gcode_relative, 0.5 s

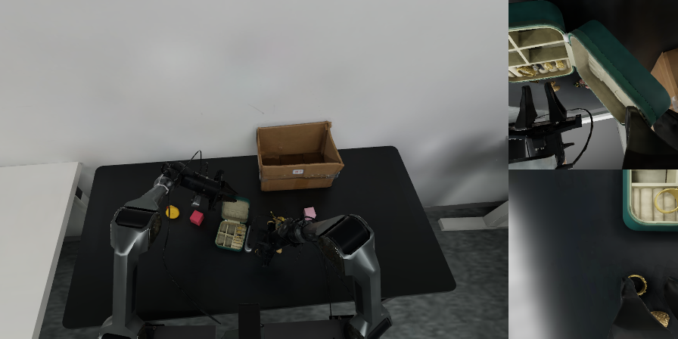R 273 -49 25, 12 39 -91, 97 -24 2, 32. L 430 35 110, -6 -78 -62, 96 -21 18, 18. Camera -80 -5 1050, 55 -4 -83, -5 -100 1

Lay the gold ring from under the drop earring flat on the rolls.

T1 G91 G1 X0.0 Y0.9 Z-4.9 A0.0 B0.0 C0.0 S33.0
T2 G91 G1 X0.0 Y0.0 Z0.0 A0.0 B0.0 C0.0 S16.4
